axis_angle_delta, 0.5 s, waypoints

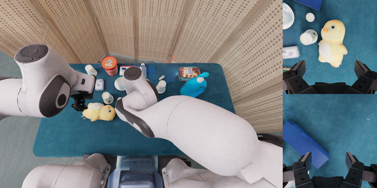R 393 27 148, 0 -1 -100, -91 -41 0, 60. L 333 252 318, 2 1 -100, -100 -1 -2, 85. Camera 150 -13 871, 37 1 -93, 6 -100 1

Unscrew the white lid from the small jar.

right position: 3.3 11.2 -7.0; rotation: 0.07 0.09 0.99 4.6; gripper: 6.0
